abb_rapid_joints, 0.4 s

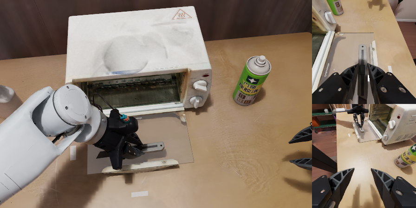R joints -14 -3 -6 -91 45 2 60, 378 -320 141, 20 64 -74, 96 -30 0, 44. L joints 35 -56 -21 -75 -17 26 -61, 457 35 62, -2 -56 -83, -100 -2 3, 23. Camera 176 18 745, 51 -6 -86, -11 -99 0
T_ROB_R: MoveAbsJ [-14.5,-3.4,-6.2,-91.3,44.9,1.8,59.7], vmax, fine, tool0;
T_ROB_R: g_MoveTo 44.0;
T_ROB_L: MoveAbsJ [35.2,-55.9,-20.7,-74.9,-17.2,25.7,-60.8], vmax, fine, tool0;
T_ROB_L: g_MoveTo 22.8;

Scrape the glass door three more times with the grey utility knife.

T_ROB_R: g_MoveTo 44.4;
T_ROB_L: MoveAbsJ [35.0,-57.1,-19.3,-74.3,-15.5,26.8,-59.8], vmax, fine, tool0;
T_ROB_L: g_MoveTo 0.0;
